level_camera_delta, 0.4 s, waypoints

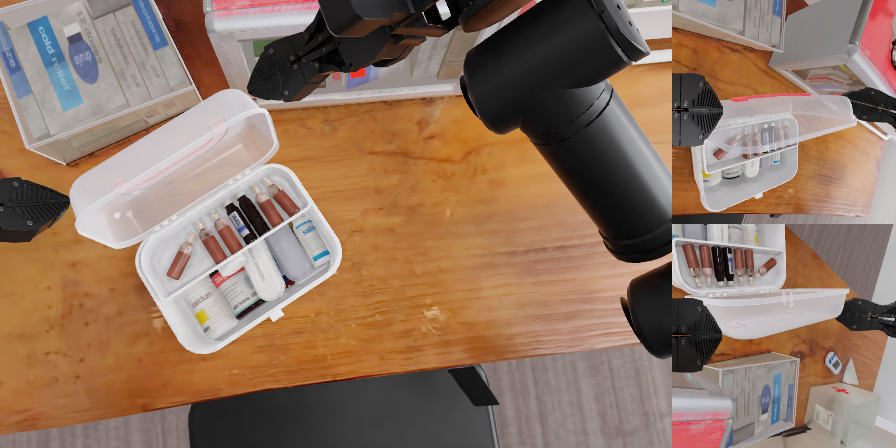R -75 612 262, -73 67 -15, -35 -18 92, 0. L -287 613 131, 63 74 23, 44 -9 -90, 0. Camera 840, 0 98 18, 100 0 0

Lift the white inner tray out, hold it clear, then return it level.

R524497508500499500500 L486498483502500500500
